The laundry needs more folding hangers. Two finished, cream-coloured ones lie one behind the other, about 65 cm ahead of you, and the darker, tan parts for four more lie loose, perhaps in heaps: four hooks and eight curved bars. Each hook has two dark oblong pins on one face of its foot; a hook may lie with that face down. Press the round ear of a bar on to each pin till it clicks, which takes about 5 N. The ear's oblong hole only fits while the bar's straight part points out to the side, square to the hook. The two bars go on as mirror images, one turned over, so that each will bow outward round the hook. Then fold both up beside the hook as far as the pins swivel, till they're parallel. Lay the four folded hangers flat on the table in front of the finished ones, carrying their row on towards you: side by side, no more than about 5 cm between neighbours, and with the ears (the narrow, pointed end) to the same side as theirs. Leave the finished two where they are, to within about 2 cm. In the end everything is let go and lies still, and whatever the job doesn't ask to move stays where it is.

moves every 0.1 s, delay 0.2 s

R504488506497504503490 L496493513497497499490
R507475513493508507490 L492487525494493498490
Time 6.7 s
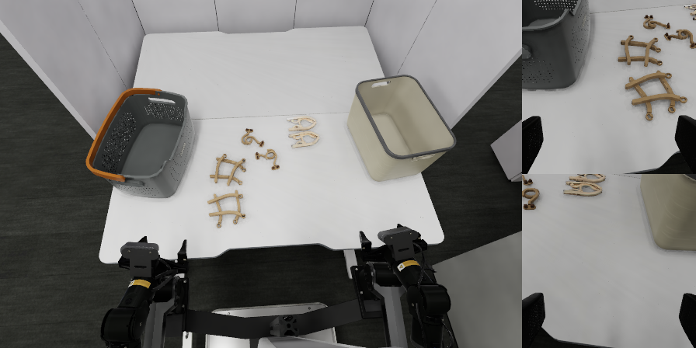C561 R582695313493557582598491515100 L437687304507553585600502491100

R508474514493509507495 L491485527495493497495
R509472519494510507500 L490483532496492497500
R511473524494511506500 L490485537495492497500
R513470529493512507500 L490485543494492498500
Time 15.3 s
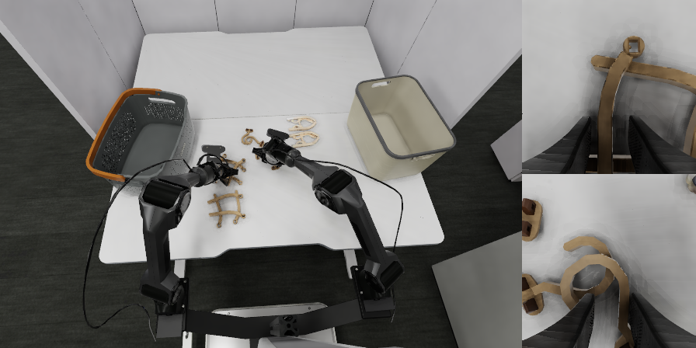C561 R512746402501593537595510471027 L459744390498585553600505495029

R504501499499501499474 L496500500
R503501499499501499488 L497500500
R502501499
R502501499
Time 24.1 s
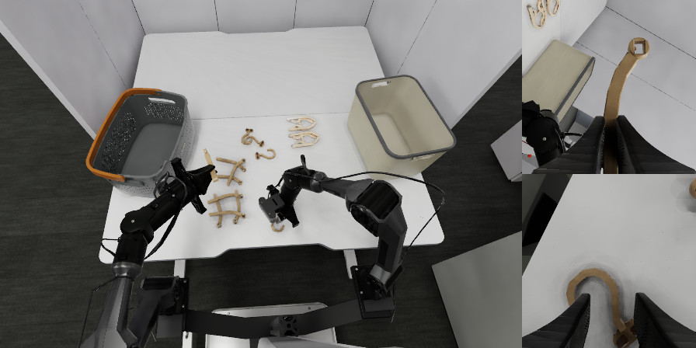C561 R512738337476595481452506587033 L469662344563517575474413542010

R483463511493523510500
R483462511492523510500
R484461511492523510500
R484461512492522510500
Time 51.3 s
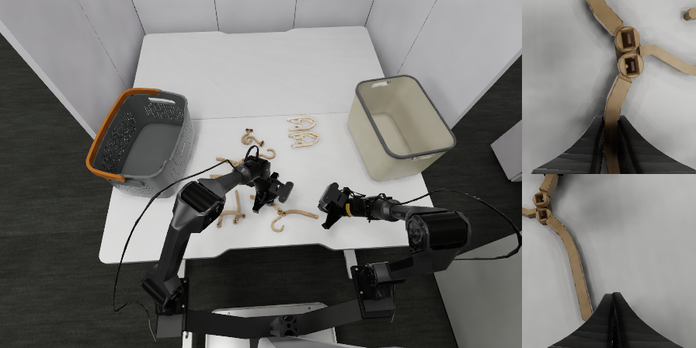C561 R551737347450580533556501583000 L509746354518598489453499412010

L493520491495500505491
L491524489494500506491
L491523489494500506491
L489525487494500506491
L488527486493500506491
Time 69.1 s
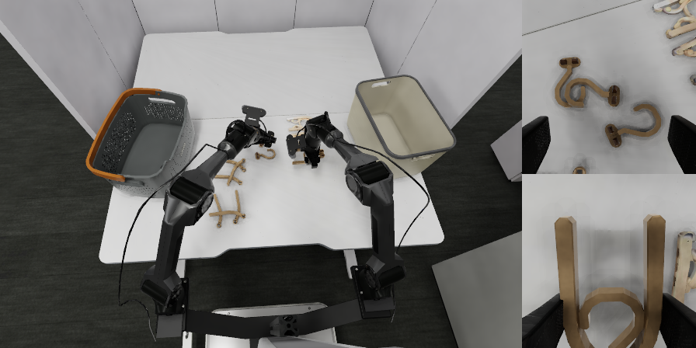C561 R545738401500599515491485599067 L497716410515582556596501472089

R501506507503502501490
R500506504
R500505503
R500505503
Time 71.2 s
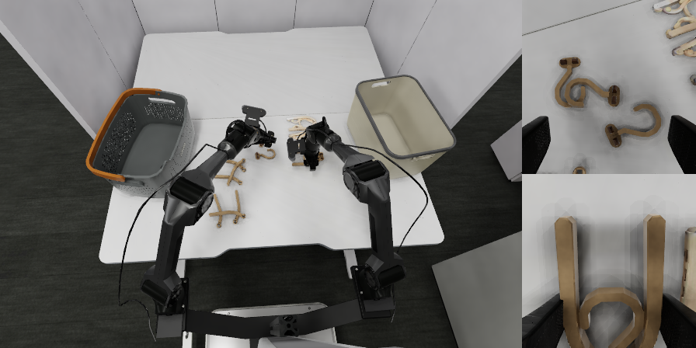C561 R546746404499598518495482598067 L497716410515582556596501472089

R500499499500500500511
hold
hold
hold
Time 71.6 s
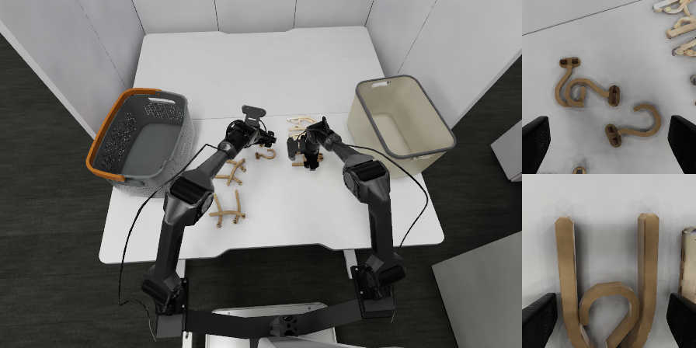C561 R546746404499598519495481598081 L497716410515582556596501472089

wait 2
R500486499
R500470499
R498460503504506503460
R496455510509511506460
R494459514514516509466
R493466514515518510486
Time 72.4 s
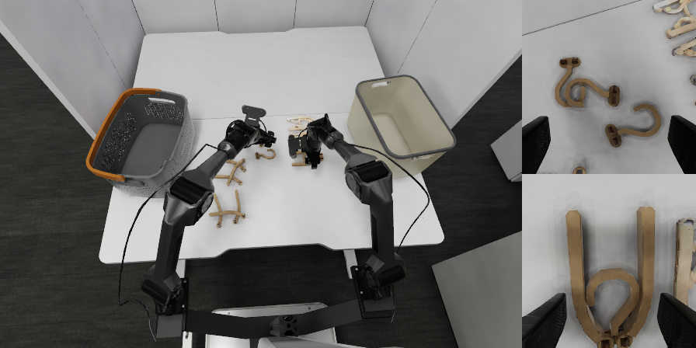C561 R547739403500598518498482598058 L497716410515582556596501472089

R491470513515518512495
R490471512515517513500
R488470510515516514500
R487468510515516514500
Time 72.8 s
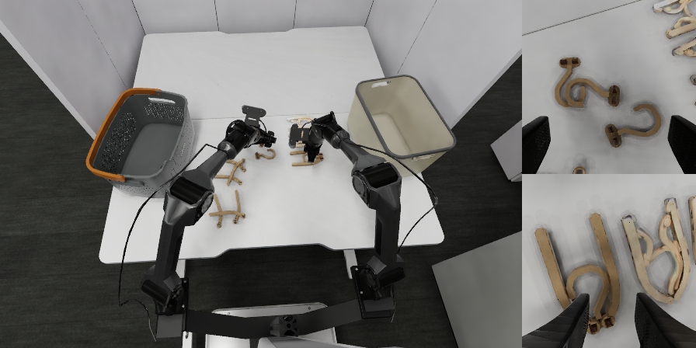C561 R545730407495595532520470593034 L497716410515582556596501472089

R486466508515515516500
R485465507515515517500
R484464506515514518500
R483463504514513519500
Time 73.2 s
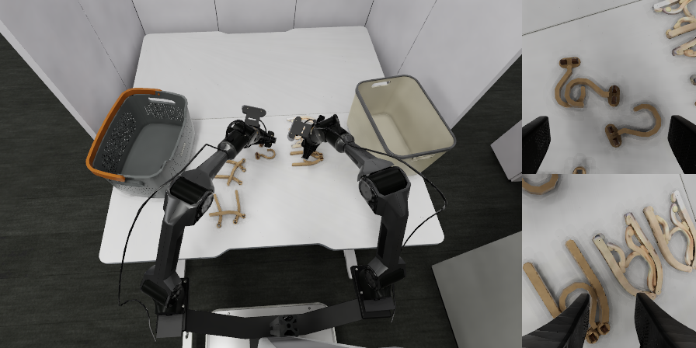C561 R543722408489588546542463583034 L497716410515582556596501472089

R481462502514512520500
R481461500513511520500
R479461497513510521500
R478460495513509522500
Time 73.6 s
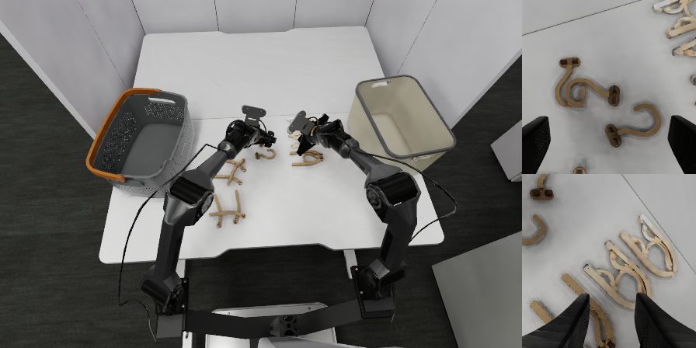C561 R538711408480578560564464568034 L497716410515582556596501472089

R476460493512507524500
R475459491511506525500
R474459488510505525500
R473458485509505527500
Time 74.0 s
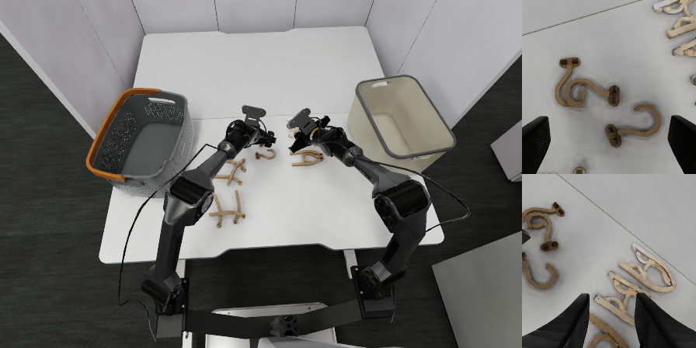C561 R533703406472567569576472558034 L497716410515582556596501472089

R472459481508503527500
R472459479508501526500
R472459477507499526500
R472460475506498526500
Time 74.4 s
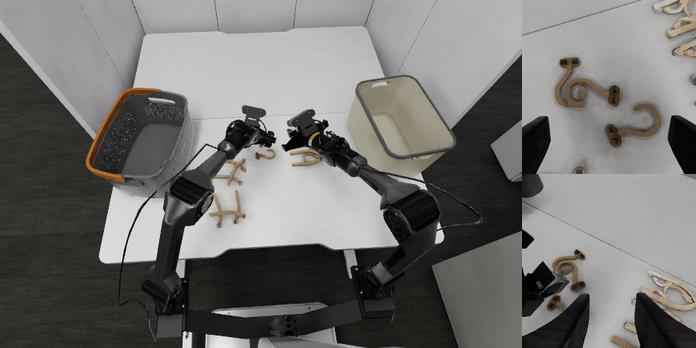C561 R526692400460553575585491552034 L497716410515582556596501472089

R479469482504499520500
R480470481503498520500
R480468477503497521500
R483472480503497518500
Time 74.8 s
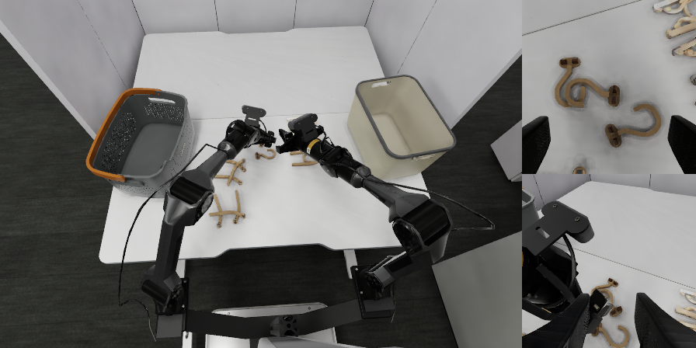C561 R519684392449540576585509552034 L497716410515582556596501472089

R482470477503496518500
R481469474503495519500
R483473477502495516500
R483472474502494518500 L506509496499501501500
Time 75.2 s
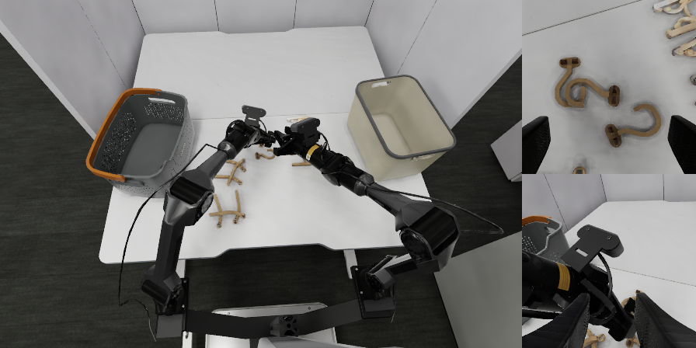C561 R514677385441530575581525554034 L497716410515582556596501472089

R483471471501493519500 L512517492497502502500
R485475475501494516500 L511518492497502502500
R485473473501493517500 L517524487496504503500
R486473469501492518500 L521528484495505503500
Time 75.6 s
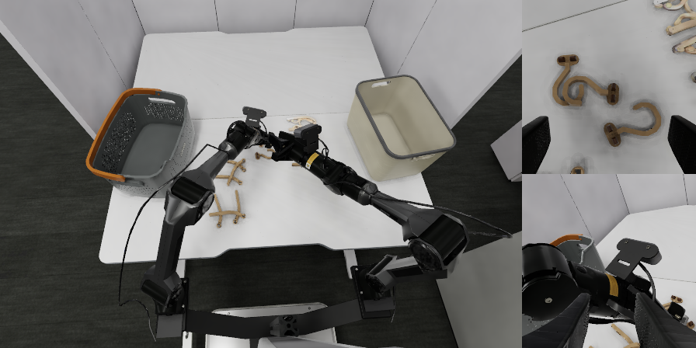C561 R509671377433520571572540556034 L498718409515582555596501472089

R487475472501493516500 L519526485496505503500
R487474469500492517500 L520529483495505503500
R487472465499490518500 L521530482495505504500
R490476471499492516500 L517525485496504503500
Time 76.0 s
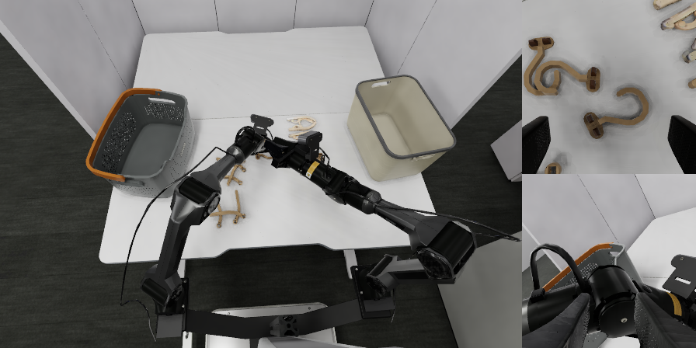C561 R505666367425509566559553560034 L504727405515586549594502467089

R491476468499491516500 L512515490498503502500
R491475464499490517500 L505505496
R493478470499491515500 L502500498
R494477468498490515500 L502499499
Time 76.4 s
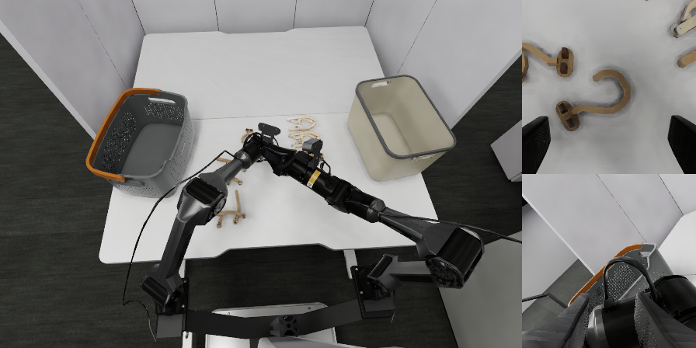C561 R503661358420500560546564561034 L508734402515588546593503463089

R495476464497489517500 L502500499
R496479469498490514500 L502500499
R497479469498490513500 L502500499
R498480470498490513500
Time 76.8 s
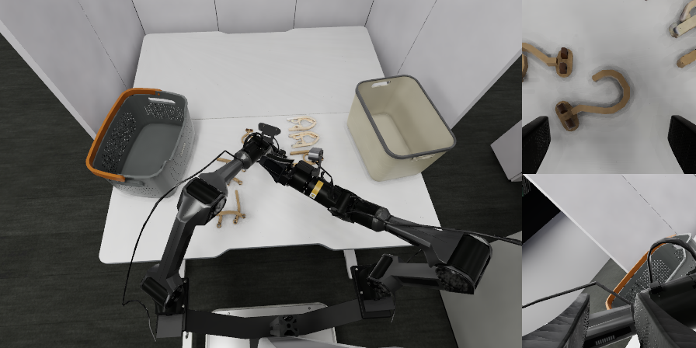C561 R502656348415491552529574561034 L508734402515588546593503463089

R498481469497490513500
R499484477499492510500
R500485481500493508500
R500486483500494507500
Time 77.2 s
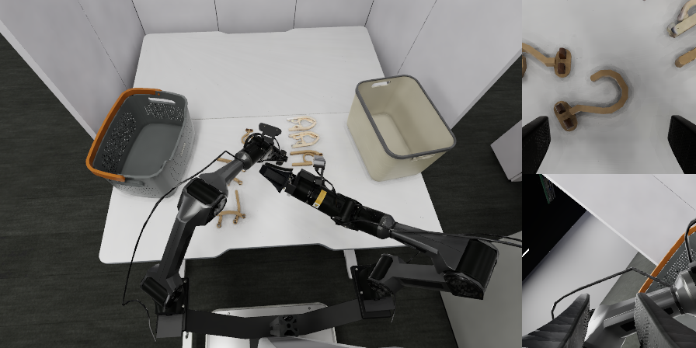C561 R501653338412483544513580558034 L508733401515587546593504463089

R500487483500494507500
R500488484500495507500
R501488486500495506500
R501488487500495506500
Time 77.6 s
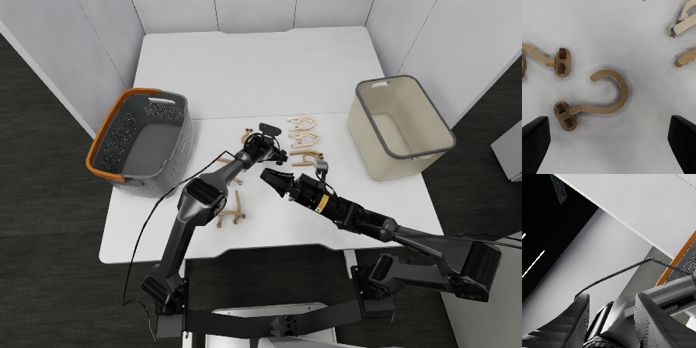C561 R501651335411480540507582557034 L508733401515587546593504463089

R501488488500496506500
R500488487501496506500
R500489489502497505500
R501490493502498504500
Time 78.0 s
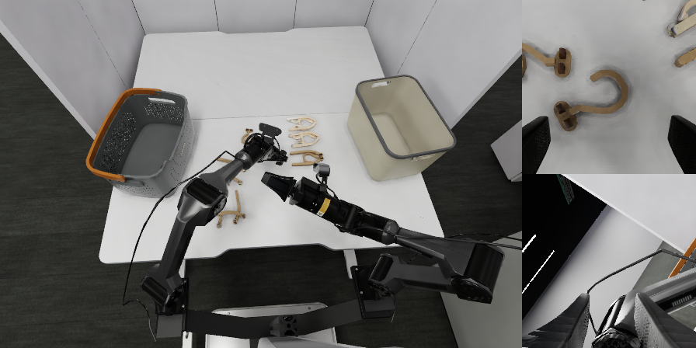C561 R502650332410477537501584555034 L508733401515587546593504463089

R501491496501499504500
R501491497501499503500
R501491498502499503500
R501491498502499503500
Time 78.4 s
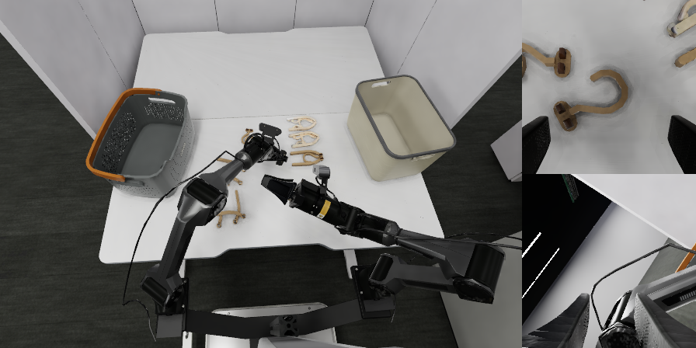C561 R501650330410476535499583555034 L508734401515588546593504463089

R501492498502500503500
R500494498
R500496500
R501497501
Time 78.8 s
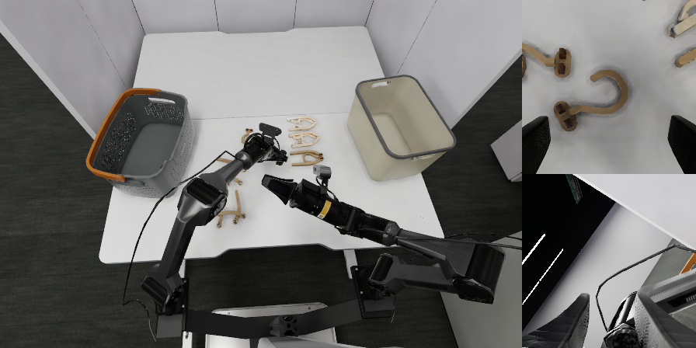C561 R502649329410474534497583555034 L508733401515587546593504463089

R501498501
R500498501
hold
hold
hold
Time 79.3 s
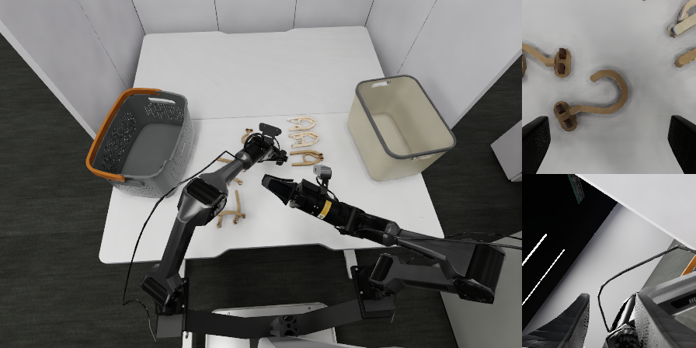C561 R502648329410473534497583556034 L508733401515587546593504463089

hold
hold
L504503503499501499460
L509506507499501498460
L512510510498501498460
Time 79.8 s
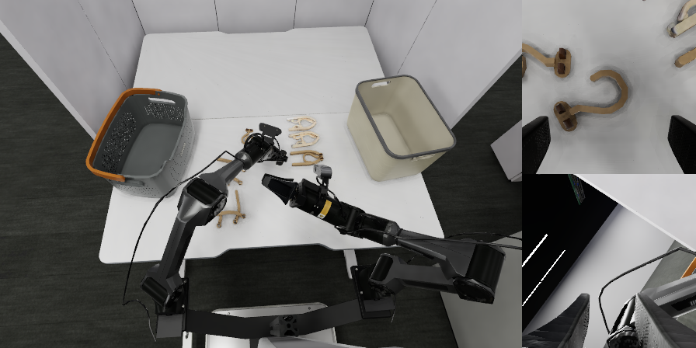C561 R502648329410473534496582556034 L508733402515587546593504463082

L513512509497501498472
L511519508497501498485
L510525508497501498500
L506528507
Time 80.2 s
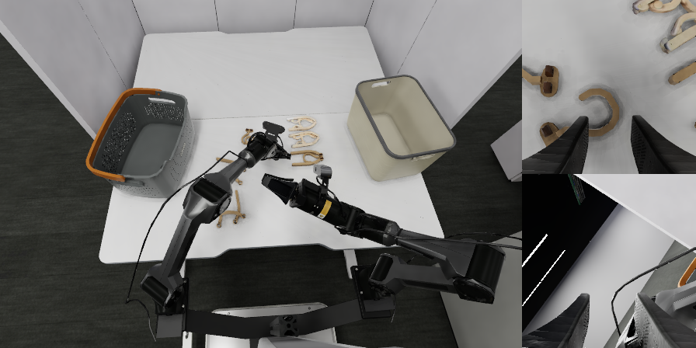C561 R502648329410473534496582556034 L513736406518587546592501462031

L503527506
L500519505
L500511505
L500503504
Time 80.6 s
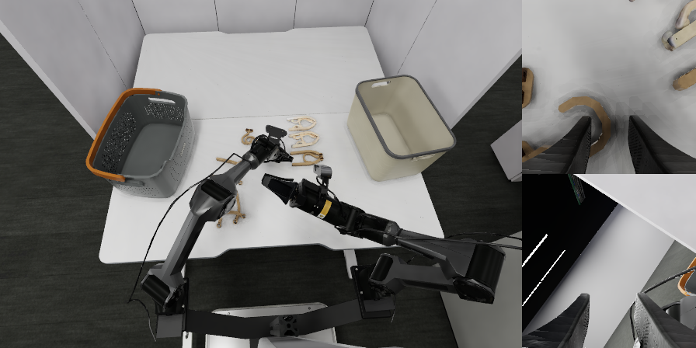C561 R502647329410473534496582556034 L515745407519588544592500461029

L499501503
L498501502
L498501501
L498501501
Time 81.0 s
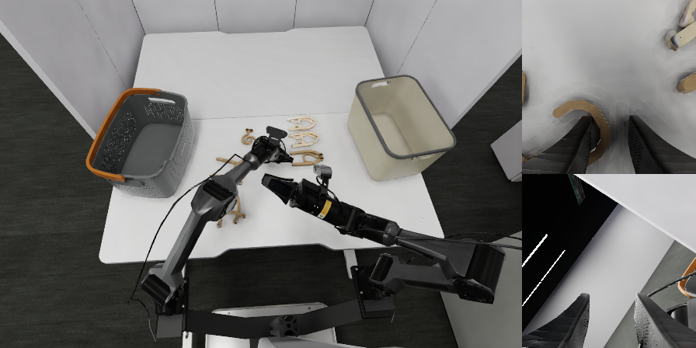C561 R502647329410473534496582556034 L516747408519588544592500461029

L498501501
L498501501499500500471
L498501500499500500472
L498500500500500500486
L498501499500500500491
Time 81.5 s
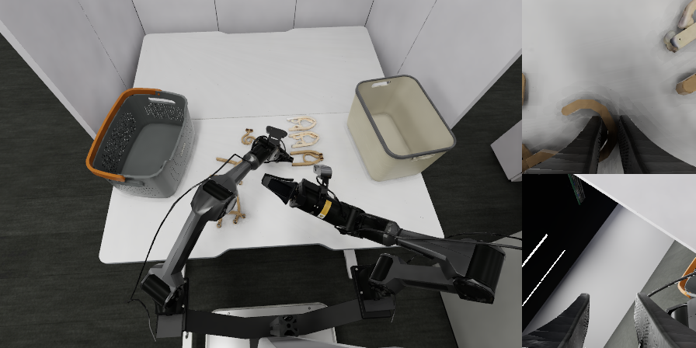C561 R502647329410473534496582556034 L516747408520588544592499460012

L499501499500500500491
L499501499500500501491
hold
hold
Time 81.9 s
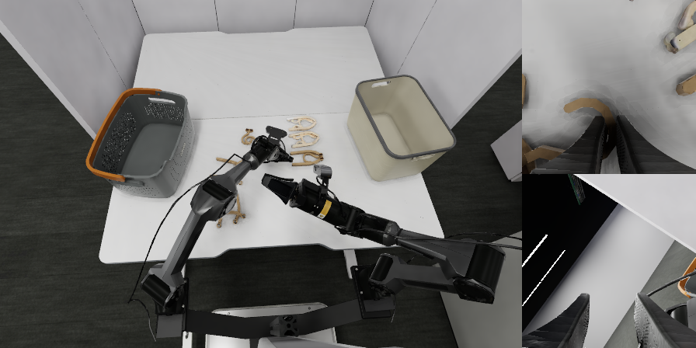C561 R502647329410473534496582556034 L516747408520587544592499460010

L499486499
L499471499
L500459493498505502491
L502447489499510503491
L504451482498517504491
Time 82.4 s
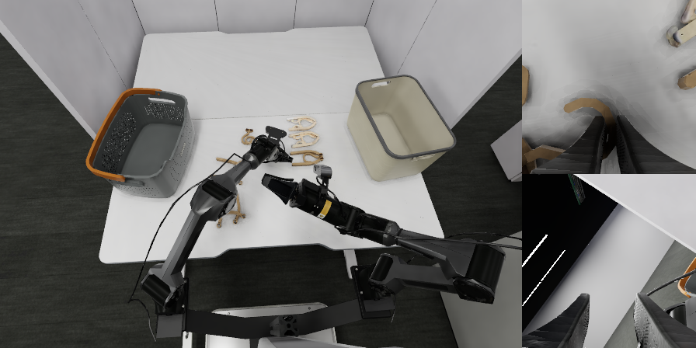C561 R502647329410473534496582556034 L515745407518589542592500460010

L504462476497521505491
L504474472496523505491
L503482470496524505491
L503486469496524504491
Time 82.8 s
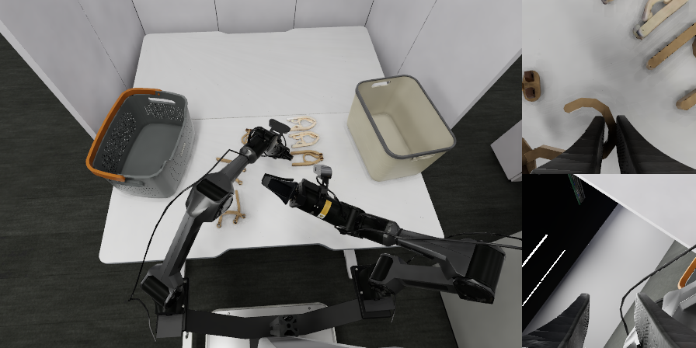C561 R502647329410473534496582556034 L515733402520591535583503445010

L503486469496524503491
L504486469497525502491
L504487468497525502491
L504489467497525501491
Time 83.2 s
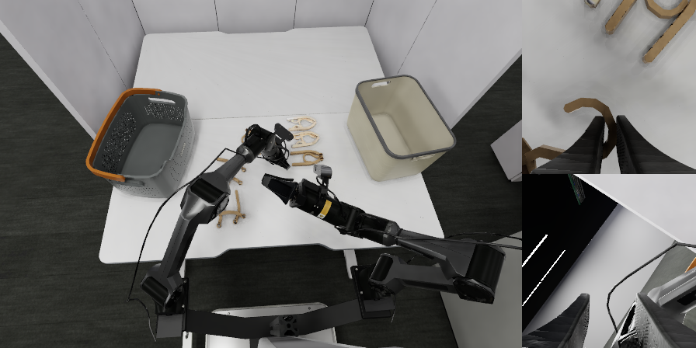C561 R502647329410473534496582556034 L515731392523594524566502425010

L505490466497526500491
L506491466497526499491
L506492465497526498491
L506494465498526497491
